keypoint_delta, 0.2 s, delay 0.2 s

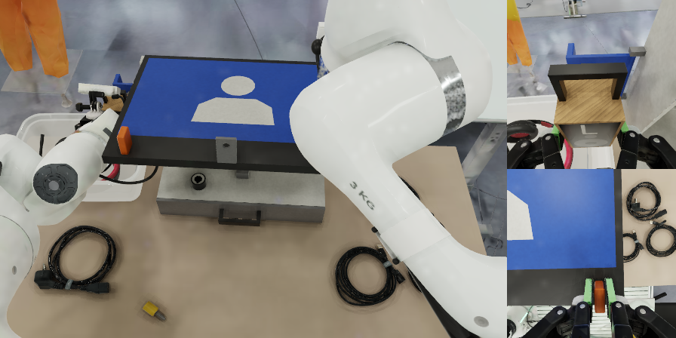R 121 544 432, 1 98 21, 100 1 -7, 14. L -303 790 700, 4 50 86, 100 1 -5, 57. Camera 1009, 0 82 58, 100 0 0

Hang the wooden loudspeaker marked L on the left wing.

R500500500514500499486499501 L503505516461498501542500498
